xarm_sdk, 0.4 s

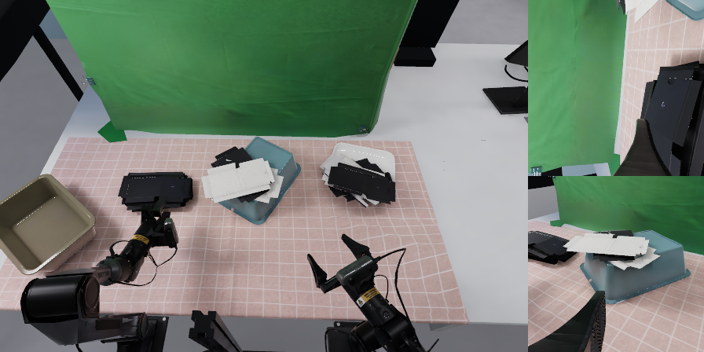R 174 -195 220, 85 50 -16, 51 -86 0, 100. L 326 274 121, 93 -17 -32, -33 -6 -94, 45. Camera -101 -39 941, 56 1 -83, 2 -100 0
right.set_servo_cartesian([173.6, -194.9, 220.2, 179.0, -80.8, 31.7])
right.set_gripper_position(850)
left.set_servo_cartesian([325.9, 273.7, 121.4, -108.5, -6.1, -98.1])
left.set_gripper_position(381)

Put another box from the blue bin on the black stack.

right.set_servo_cartesian([173.8, -194.9, 220.5, 179.3, -80.9, 31.4])
left.set_servo_cartesian([312.6, 169.8, 129.4, -104.5, -1.9, -100.8])
left.set_gripper_position(468)
